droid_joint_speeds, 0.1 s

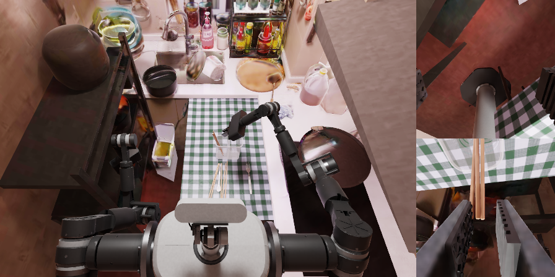R joints -37 81 59 -70 59 88 132, 630 -76 268, 13 58 -81, -98 19 -2, 16. L joints -112 -103 92 -107 15 129 -38, 479 424 147, 1 0 -100, 65 -76 1, 80. Camera -132 1 1359, 56 1 -83, 0 -100 -1

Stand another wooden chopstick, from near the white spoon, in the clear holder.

[-0.01, -0.05, 0.00, -0.23, 0.03, 0.11, 0.17, 0.82, 0.00, 0.00, 0.00, 0.00, 0.00, 0.00, 0.00, 0.00]
